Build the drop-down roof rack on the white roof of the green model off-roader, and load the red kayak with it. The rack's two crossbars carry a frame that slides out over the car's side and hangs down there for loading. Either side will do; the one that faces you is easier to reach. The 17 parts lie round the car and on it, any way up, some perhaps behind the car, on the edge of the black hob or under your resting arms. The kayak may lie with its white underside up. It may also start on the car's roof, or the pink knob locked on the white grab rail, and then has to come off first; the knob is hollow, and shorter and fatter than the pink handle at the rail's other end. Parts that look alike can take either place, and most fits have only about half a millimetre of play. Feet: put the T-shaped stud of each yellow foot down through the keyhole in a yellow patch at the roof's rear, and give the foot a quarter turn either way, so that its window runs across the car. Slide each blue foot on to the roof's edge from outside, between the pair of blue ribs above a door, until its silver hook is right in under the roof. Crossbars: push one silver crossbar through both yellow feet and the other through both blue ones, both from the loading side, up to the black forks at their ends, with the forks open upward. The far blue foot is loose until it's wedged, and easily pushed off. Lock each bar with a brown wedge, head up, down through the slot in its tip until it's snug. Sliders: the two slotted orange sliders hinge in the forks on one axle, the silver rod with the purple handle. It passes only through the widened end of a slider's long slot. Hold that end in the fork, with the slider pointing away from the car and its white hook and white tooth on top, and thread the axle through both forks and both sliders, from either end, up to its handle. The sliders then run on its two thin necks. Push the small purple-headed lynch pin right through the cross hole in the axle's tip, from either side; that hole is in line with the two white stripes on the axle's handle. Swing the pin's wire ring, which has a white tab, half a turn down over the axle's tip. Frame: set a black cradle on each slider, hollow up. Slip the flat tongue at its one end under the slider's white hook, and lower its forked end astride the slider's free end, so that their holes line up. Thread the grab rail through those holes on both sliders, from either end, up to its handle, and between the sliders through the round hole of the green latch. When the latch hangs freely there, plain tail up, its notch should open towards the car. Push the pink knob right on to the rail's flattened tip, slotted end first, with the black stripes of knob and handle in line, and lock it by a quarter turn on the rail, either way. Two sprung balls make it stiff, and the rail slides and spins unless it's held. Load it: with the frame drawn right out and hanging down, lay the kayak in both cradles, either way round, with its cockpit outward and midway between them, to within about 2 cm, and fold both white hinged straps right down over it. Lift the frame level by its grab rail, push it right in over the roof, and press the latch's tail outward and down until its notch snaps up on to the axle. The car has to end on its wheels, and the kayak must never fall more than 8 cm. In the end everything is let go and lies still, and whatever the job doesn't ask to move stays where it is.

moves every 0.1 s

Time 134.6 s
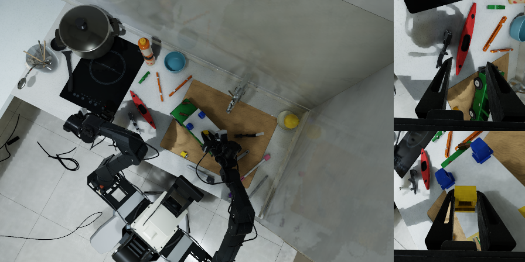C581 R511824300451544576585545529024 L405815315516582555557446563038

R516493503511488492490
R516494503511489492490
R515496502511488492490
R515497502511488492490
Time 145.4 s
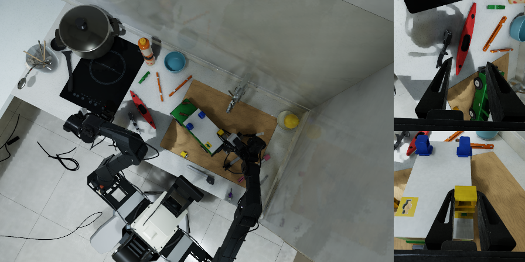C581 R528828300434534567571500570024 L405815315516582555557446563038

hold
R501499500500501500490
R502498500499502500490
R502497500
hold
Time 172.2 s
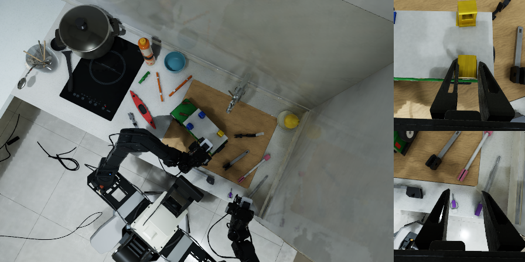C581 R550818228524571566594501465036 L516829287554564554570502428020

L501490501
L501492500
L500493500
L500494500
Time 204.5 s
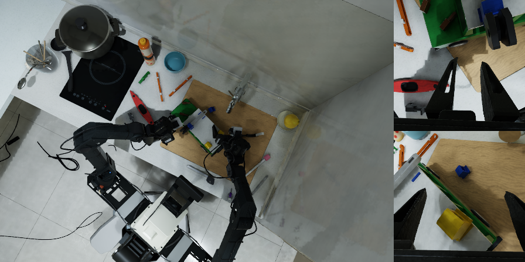C581 R532833308480550584592539499092 L474824307540584536544517412025

L489512520504512512500
L490513519504513512500
L491513519504513512500
L491514518503513513500
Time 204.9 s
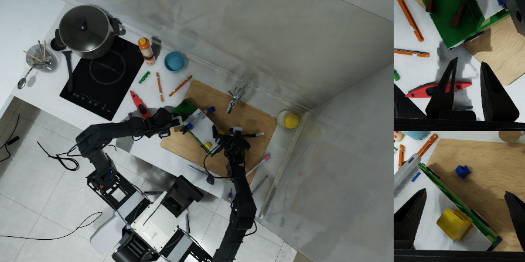C581 R532833308480550584592539499092 L470829314534588534520528406025

L491514518503513513500
L492515518503513513500
L492515517503514512500
L492515517503514512500
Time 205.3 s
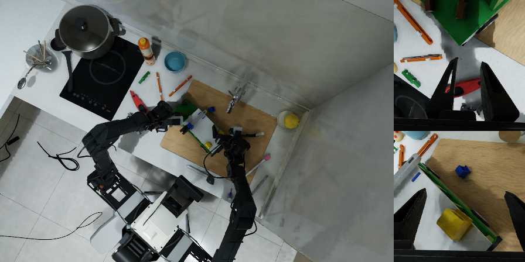C581 R532833308480550584592539499092 L467833320526591532494535406025

L491515517503513513500
L492514517503513513500
L492515516503514512500
L491515516503514512500
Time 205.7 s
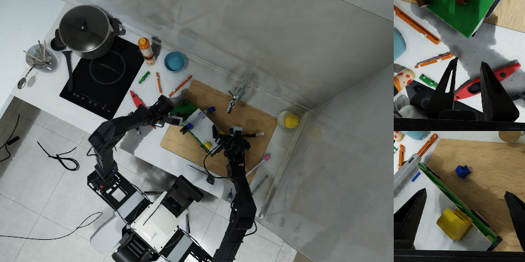C581 R532833308480550584592539499092 L464838326518593532468536413025

L491515516503513513500
L492514517504513513500
L493514517504514512500
L492514516503514512500
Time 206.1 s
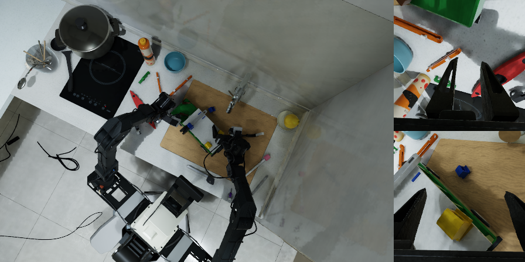C581 R532833308480550584592539499092 L462842331510593534447534423025

L492514516503514512500
L493514516504514512500
L493513516504513512500
L492514515503513512500
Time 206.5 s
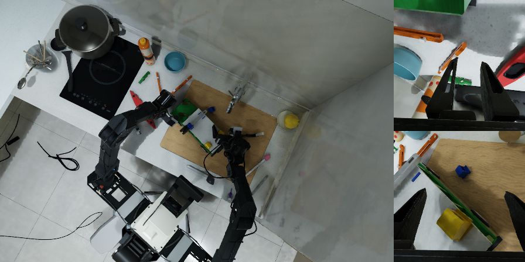C581 R532833308480550584592539499092 L459847337501592539424526441025

L492514514503514512500
L493513513503514512500
L493513512503513512500
L495510508502508507500
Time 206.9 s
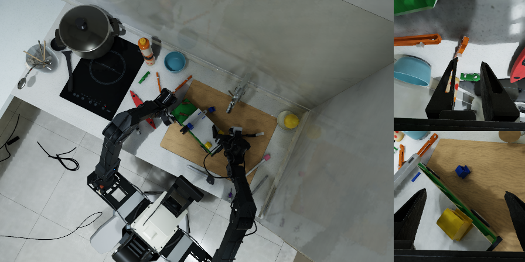C581 R532833308480550584592539499092 L457851342496590543411516458025

L496509506502507507500
L496508507502509508500
L497509506502508507500
L497506504501504505500
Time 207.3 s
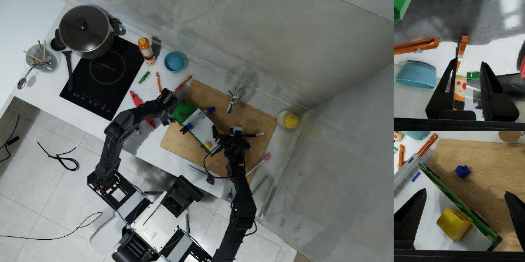C581 R532833308480550584592539499092 L456853344493588546405509469025

L500506502501504505500
L504506502502507506500
L506507501502508506500
L505506501501507505500
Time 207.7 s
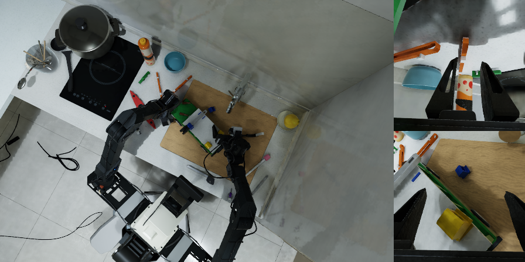C581 R532833308480550584592539499092 L457855345490586550403502478025

L502505500500504503500
L501503501
hold
hold
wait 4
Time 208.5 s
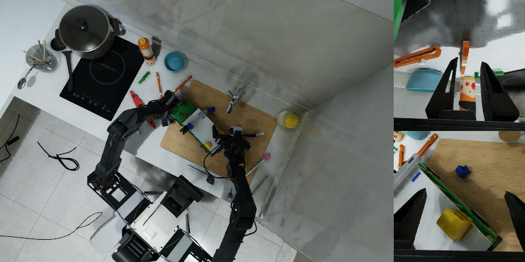C581 R532833308480550584592539499092 L457856345490586550402500480025

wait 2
L498506505
L497512511
L495511508
L495511507
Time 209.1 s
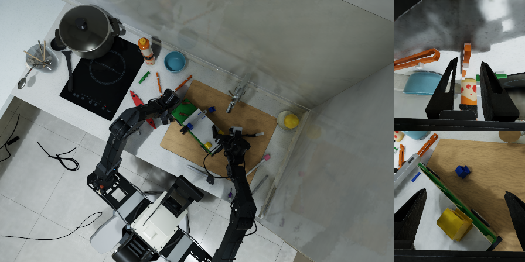C581 R532833308480550584592539499092 L457859348490586550402500480025

L497510507
L496511508500499500500
L497508505
L497507504
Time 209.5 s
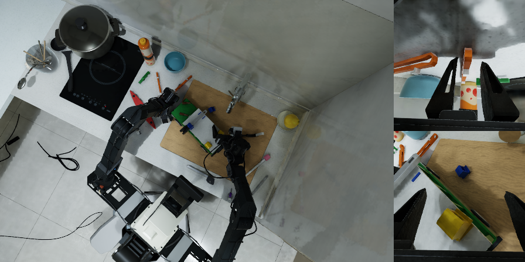C581 R532833308480550584592539499092 L456862350490586550402501480025

L498507504
L498507504
L498505503
L498505503
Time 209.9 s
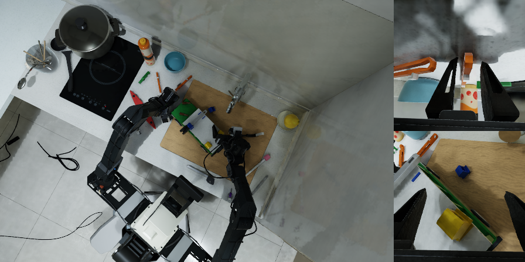C581 R532833308480550584592539499092 L456864351490586550402500480025

L498506504
L498505503500499500475
L498502501500499500475
L498500501500500500489
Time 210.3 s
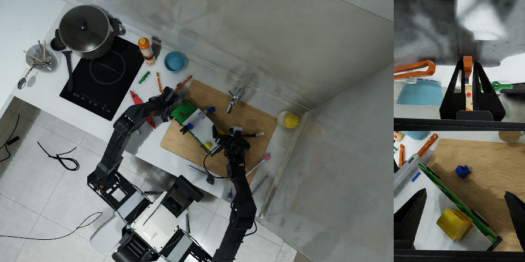C581 R532833308480550584592539499092 L456865352490586550402500480008

L498500500500500500493
L498500501500499500493
L498500500500499500493
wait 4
L500488498
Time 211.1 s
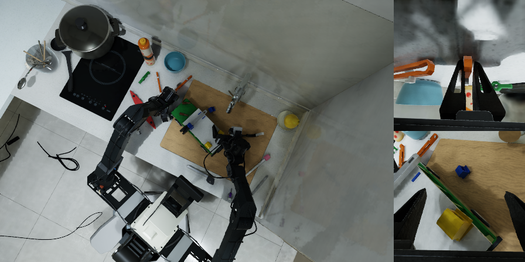C581 R532833308480550584592539499092 L455865352490586550402500480008

L501476497
L507459497500498497493
L513447498500496493493
L522456500499493489493
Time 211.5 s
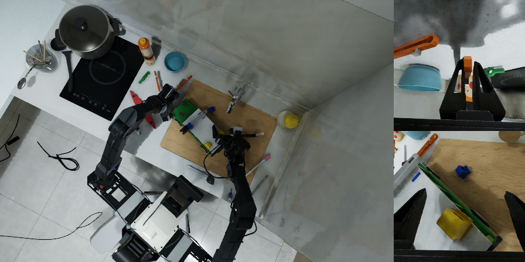C581 R532833308480550584592539499092 L457852350490588547404503474008

L526470501497490486493
L528483500495489485493
L526489499494489486493
L526491499494490487493
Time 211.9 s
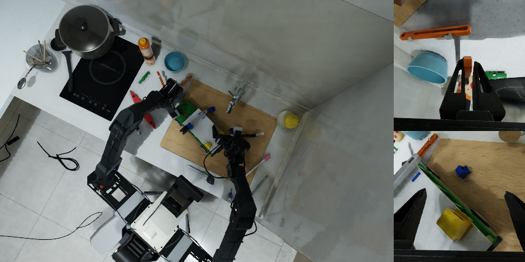C581 R532833308480550584592539499092 L467844350502592540412520456008

L526491498495490487493
L527491498495489486493
L526491497494489486493
L526491497494489486493
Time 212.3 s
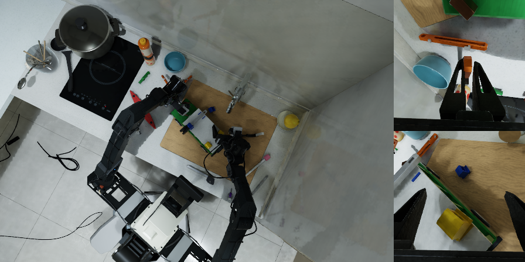C581 R532833308480550584592539499092 L475841349512593534425531442008

L525491496495489487493
L526491496495490486493
L527491495495490486493
L525490495495489486493
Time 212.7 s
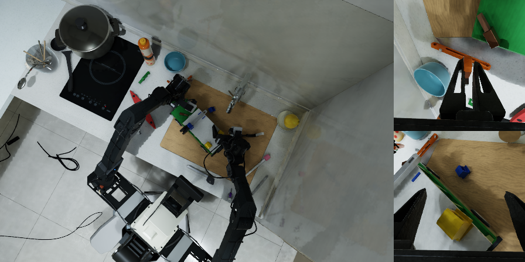C581 R532833308480550584592539499092 L485838347526592529446539425008

L525489494495489485493
L525488495495489485493
L525487494495490486493
L525486493495490486493
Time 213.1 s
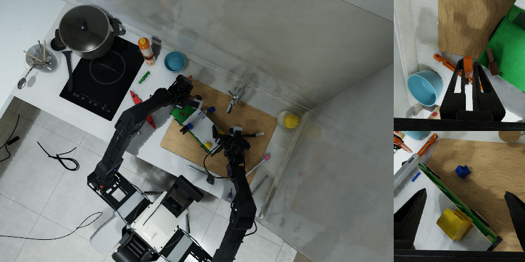C581 R532833308480550584592539499092 L493835345537589527465540415008

L525486493496489485493
L524486492496489485493
L523486490495490485493
L523486490495490485493
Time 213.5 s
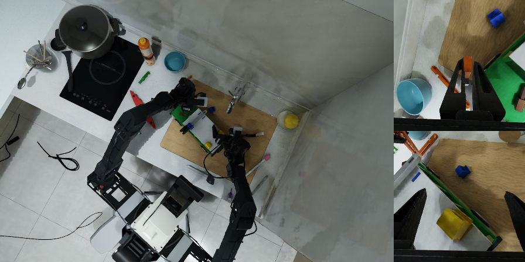C581 R532833308480550584592539499092 L503830342551581528493537407008

L522485491496489485493
L522485490496489485493
L521485490496489485493
L521485489495490485493
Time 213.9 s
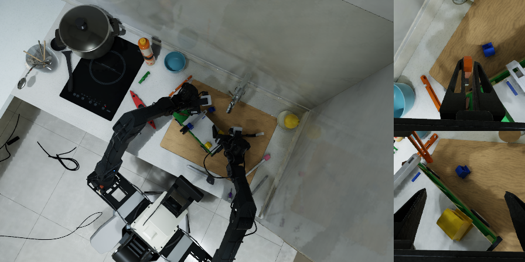C581 R532833308480550584592539499092 L510827339560573532514530406008

L520485489495490485493
L520485489496489485493
L519486488496489486493
L513490490497495491493
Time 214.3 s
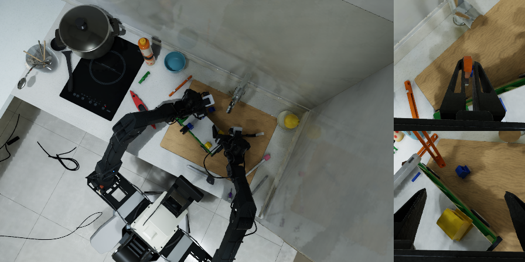C581 R532833308480550584592539499092 L518822335568563538535517408008

L511492492498496492493
L511492493497493491493
L512492491497494491493
L509494493498497494493
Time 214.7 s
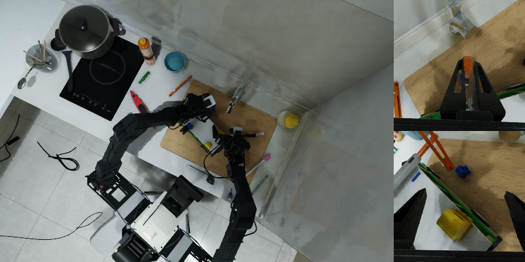C581 R532833308480550584592539499092 L521820333571558541544510411008

L507496495499497495493
L508497495498496494493
L508497493498496494493
L508498494498496494493
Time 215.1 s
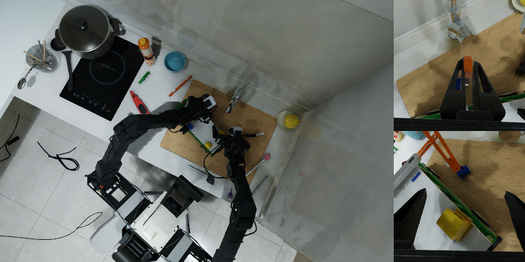C581 R532833308480550584592539499092 L524819332572553545551503414008

L509498493498496494493
L506499495499497496493
L504499496
L502499498
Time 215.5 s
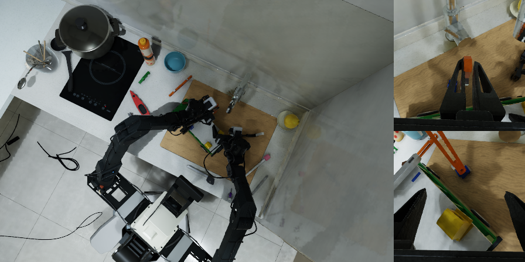C581 R532833308480550584592539499092 L525819330573551546554500416008

L502497499
L502498499
L502498498
L502498499
L501499499
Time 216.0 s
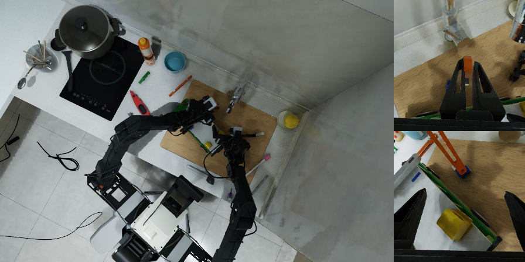C581 R532833308480550584592539499092 L525819330573550546554500416008

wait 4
L500508501
L501516501499501500493
L501523501
L500525502498500502493
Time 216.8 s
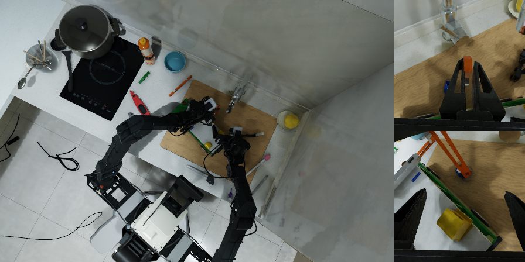C581 R532833308480550584592539499092 L526822330574550545553499415008

L500523501
L500520501
L497512505
L493506509
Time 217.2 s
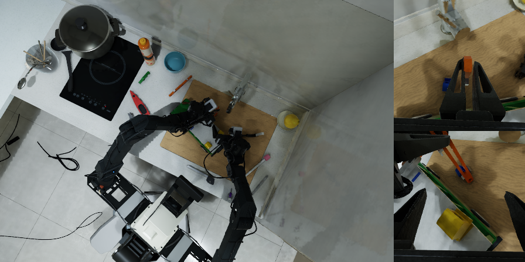C581 R532833308480550584592539499092 L526829330573552544553498415008

L491501513500495501493
L491499515500491501493
L492498513500489500493
L492498513500488500493
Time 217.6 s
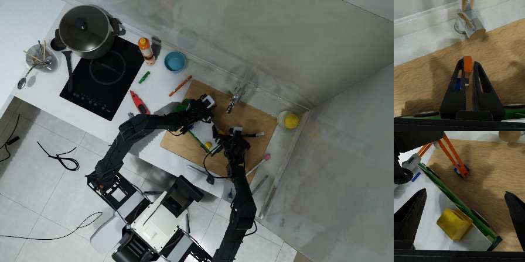C581 R532833308480550584592539499092 L522830336567552553563498423008

L491500511500488500493
L491500511501488500493
L490500510501489500493
L490500510500491500493
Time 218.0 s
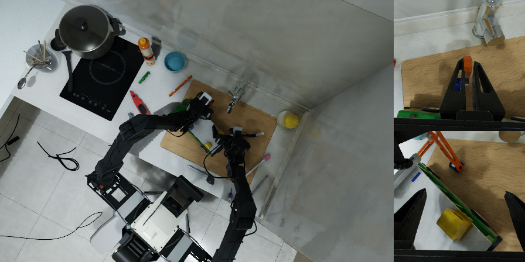C581 R532833308480550584592539499092 L519829341557551564576498435008

L493500506500495501493
L493500506500496501493
L492500506500495501493
L491501507500495501493
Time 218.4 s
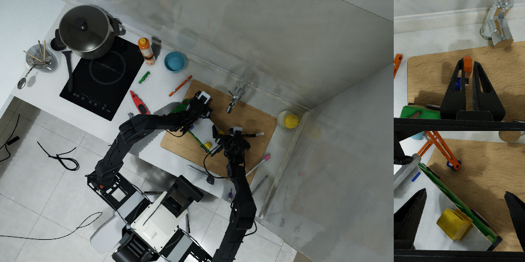C581 R532833308480550584592539499092 L517829342553552568580498440008

L494501505
L494500505500498500493
L492499505500497500493
L491500506500496501493
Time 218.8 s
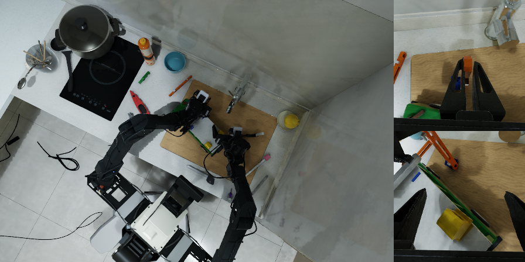C581 R532833308480550584592539499092 L515830343551552569581498442008

L492499506500497501493
L495499504
L497499503
L498499502
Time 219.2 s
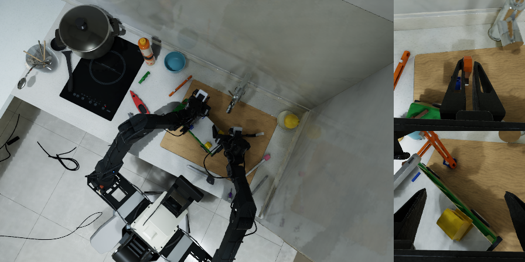C581 R532833308480550584592539499092 L514829344549552570583498444008

L498499502
L498499502
L498499502
L498499501
hold
